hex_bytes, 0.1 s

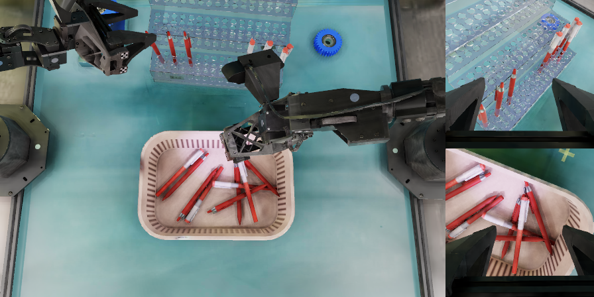R 72 641 153, -18 98 7, 93 15 34, 63. L -129 564 339, 80 41 44, 55 -19 -81, 62. Camera 793, 2 98 21, 100 -2 0

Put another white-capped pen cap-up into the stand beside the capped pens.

7A97DC8B479679184400D83B7E179275285588A001
